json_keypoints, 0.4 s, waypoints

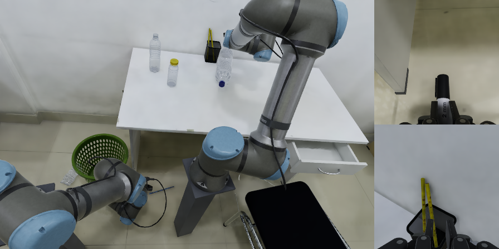R 672 -615 913, 78 26 -57, 29 -96 -5, 18. L 322 -109 40, 62 -16 -77, -26 -97 0, 16. Camera -332 0 1478, 58 -29 -76, -28 -95 15
{"right": {"points": [578.8, -646.5, 981.9, 666.5, -596.7, 914.1, 677.3, -632.9, 912.1]}, "left": {"points": [247.5, -88.9, 131.8, 317.5, -125.9, 39.9, 326.7, -91.5, 40.0]}}

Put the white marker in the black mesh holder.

{"right": {"points": [578.8, -646.3, 981.9, 666.5, -596.5, 914.2, 677.4, -632.8, 912.1]}, "left": {"points": [167.9, -119.0, 195.0, 251.8, -131.8, 109.5, 255.4, -112.3, 112.5]}}
